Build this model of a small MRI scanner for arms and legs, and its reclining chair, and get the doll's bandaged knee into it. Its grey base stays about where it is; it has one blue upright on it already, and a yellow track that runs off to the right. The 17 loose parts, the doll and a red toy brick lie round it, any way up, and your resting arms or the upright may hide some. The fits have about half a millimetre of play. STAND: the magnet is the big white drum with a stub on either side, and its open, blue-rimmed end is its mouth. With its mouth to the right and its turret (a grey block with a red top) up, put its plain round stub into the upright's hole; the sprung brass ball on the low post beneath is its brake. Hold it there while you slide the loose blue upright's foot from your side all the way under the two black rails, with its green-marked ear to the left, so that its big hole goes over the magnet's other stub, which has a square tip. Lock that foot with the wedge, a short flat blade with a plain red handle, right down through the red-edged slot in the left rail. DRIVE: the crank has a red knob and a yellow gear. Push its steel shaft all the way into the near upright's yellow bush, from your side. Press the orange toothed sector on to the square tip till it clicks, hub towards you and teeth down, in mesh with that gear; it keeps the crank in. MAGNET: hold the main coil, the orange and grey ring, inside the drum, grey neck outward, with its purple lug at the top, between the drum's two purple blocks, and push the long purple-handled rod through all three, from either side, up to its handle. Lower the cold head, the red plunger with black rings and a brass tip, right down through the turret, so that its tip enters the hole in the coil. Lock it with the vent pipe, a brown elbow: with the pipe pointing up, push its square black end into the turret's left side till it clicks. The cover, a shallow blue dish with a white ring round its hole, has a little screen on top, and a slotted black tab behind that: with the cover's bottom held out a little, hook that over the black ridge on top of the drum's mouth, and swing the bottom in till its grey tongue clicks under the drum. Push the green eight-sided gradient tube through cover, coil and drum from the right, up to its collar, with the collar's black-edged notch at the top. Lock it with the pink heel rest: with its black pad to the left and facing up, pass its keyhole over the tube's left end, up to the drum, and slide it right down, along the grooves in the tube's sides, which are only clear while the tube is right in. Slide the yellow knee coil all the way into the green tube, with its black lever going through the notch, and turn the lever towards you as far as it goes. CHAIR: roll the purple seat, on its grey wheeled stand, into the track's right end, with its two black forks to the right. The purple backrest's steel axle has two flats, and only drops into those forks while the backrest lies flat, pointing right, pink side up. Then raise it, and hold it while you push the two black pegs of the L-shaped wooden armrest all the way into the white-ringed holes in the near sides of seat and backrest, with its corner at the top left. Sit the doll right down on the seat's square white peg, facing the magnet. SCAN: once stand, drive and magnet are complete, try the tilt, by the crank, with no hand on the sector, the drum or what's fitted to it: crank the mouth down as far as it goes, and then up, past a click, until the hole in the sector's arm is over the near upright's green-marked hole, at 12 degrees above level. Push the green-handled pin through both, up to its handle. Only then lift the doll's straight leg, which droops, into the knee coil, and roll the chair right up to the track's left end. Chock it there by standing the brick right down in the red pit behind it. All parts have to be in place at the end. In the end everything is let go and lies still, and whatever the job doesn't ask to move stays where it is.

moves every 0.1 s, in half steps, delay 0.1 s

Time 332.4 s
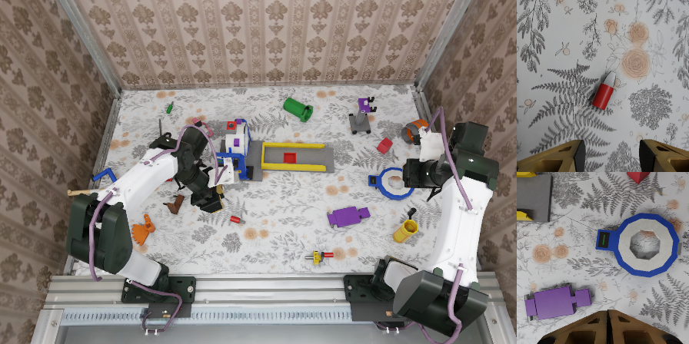C561 R589686350492587549600509500000 L468709343547586483513474404033

L497478496466446511506
L497478496466444511506
L499482497468444511505
L498486499468444511500
